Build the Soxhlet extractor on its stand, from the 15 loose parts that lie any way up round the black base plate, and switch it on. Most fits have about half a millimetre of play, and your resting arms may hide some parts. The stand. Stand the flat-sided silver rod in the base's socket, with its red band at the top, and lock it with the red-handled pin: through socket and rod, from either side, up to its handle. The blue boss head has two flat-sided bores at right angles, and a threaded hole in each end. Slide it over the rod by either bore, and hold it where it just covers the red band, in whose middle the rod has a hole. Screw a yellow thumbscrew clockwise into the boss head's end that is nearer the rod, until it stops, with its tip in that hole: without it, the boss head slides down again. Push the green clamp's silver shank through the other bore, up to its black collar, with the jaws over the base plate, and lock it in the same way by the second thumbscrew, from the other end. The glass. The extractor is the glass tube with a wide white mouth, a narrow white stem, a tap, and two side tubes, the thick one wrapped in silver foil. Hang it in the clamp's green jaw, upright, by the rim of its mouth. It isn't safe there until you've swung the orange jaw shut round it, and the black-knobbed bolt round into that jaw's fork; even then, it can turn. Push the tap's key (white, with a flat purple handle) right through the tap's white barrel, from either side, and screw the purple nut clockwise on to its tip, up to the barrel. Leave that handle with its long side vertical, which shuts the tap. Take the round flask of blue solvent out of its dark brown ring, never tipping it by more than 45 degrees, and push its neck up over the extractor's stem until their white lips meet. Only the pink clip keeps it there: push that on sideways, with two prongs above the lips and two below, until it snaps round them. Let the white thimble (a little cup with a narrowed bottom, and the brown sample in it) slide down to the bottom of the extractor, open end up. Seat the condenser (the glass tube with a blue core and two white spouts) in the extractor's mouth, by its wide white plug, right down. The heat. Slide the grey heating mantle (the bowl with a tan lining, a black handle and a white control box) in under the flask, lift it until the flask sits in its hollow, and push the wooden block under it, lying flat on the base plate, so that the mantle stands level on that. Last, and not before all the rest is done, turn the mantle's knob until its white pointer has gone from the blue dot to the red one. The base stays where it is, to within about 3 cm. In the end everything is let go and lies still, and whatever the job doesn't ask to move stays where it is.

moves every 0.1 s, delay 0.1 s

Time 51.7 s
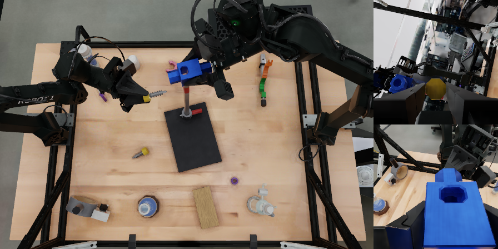C578 R496641311417552480475498597042 L474659302590483460505596472025

R498502502
hold
hold
hold
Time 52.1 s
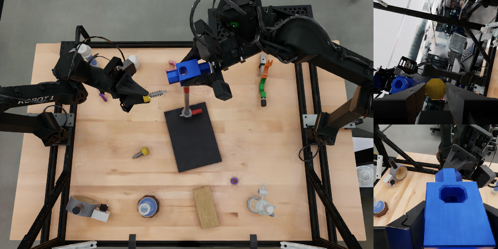C578 R496642311416551480476498597042 L474659302590483460505596472025

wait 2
R502500498
R503501498
R503503497
R503503498
R502502499
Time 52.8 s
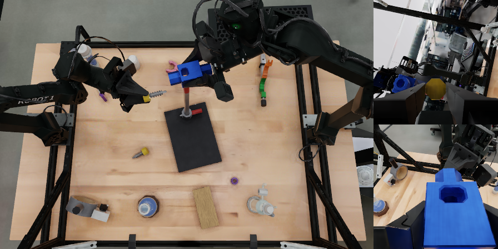C578 R497643311416551480476498597042 L474659302590483460505596472025

hold
hold
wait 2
R500504499
R500507500
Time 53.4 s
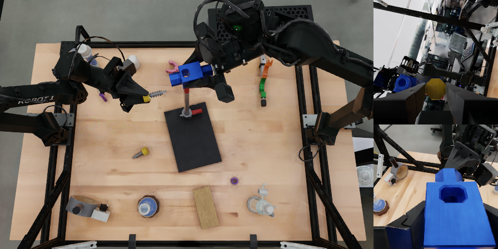C578 R497643310416551480476498597042 L474659302590483460505596472025

R500511500
R500513501
R499518500
R499520500
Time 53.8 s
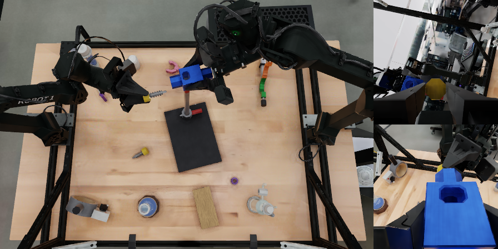C578 R497648310416551480476498597042 L474659302590483460505596472025

R499515500
R500512501
R500511500
R499513500
